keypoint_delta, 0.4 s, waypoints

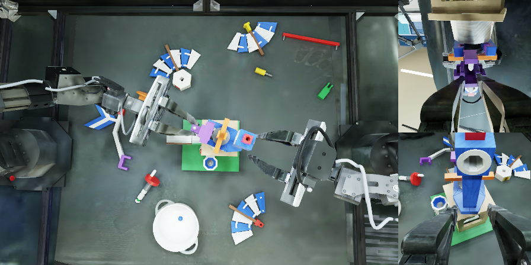R 104 482 15, -81 50 32, 36 -1 93, 33. L -23 498 56, 93 3 -36, 36 1 93, 13. Camera 694, -2 100 9, 100 2 0

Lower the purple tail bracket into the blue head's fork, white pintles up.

R500500500498500496501500504 L506506504495492489505493514
